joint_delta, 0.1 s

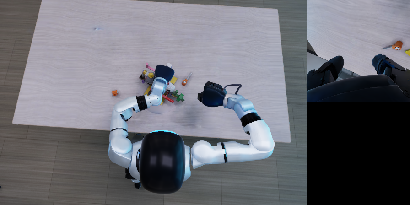R joints -96 -101 99 -12 -72 -28 -43, 279 -230 189, 53 -29 -79, -6 92 -39, 48, tips -20 60 129, -19 118 127, -51 51 54. L joints -70 20 -63 5 44 56 -35, 335 -21 137, -4 1 -100, 87 -49 -4, 11, tips 0 74 124, 2 92 129, 43 43 56. Camera 31 27 996, 23 1 -97, 3 -100 0

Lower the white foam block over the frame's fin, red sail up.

R500500500500500500500507t500501500i500500500m500500500 L493501500499501502489489i500500500m500500500
